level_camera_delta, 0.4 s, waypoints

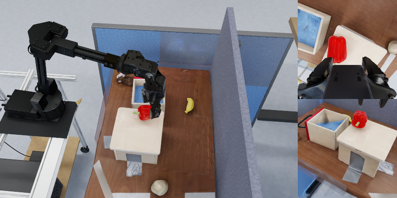R 1 646 442, 0 100 1, 34 1 -94, 55. Camera 834, -1 81 59, 100 1 0

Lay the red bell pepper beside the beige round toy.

R494512527498511501501
